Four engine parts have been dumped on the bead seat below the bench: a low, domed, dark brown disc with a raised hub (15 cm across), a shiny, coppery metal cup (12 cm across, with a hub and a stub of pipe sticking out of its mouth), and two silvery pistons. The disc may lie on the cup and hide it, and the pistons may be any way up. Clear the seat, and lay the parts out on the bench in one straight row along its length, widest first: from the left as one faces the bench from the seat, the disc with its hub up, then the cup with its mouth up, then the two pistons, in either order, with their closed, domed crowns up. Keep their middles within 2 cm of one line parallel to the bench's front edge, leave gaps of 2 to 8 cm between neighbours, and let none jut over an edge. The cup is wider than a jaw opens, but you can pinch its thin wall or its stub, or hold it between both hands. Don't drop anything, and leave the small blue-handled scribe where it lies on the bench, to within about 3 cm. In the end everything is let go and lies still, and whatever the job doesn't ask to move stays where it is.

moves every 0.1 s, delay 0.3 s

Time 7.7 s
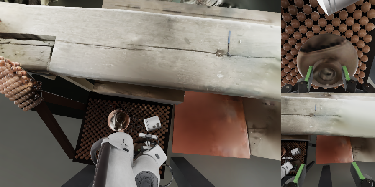C579 R598526238503589546600500493091e575480091 L502691208500600501599500488063e476522196

hold
L499491500
L499481500
L497463504
L494445508
L487428524
L479416538
L470410550
L463408554
R494507500499496499500 L461407550
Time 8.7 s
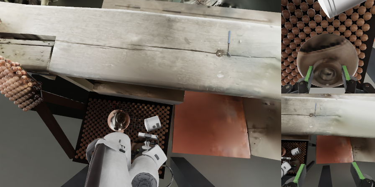C579 R598526238503589546600500493091e575480091 L501681212501600502599499487063e471514198

R488515501498492499500 L462406546
R475532502495482497500 L463405542
R464545503493474496500 L464405541
R455558505491467495500 L464404541500502501490
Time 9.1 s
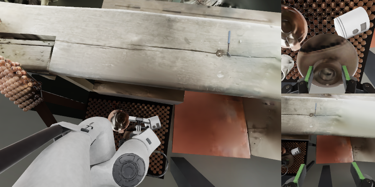C579 R597527238502589545600500495091e577480091 L491661230501600501599499489063e455496206

R450565507490463494500 L463404541
R448569508490461493500 L461405542
R448571509490460493500 L460406542
R450572509490460492500 L458410545501501502490
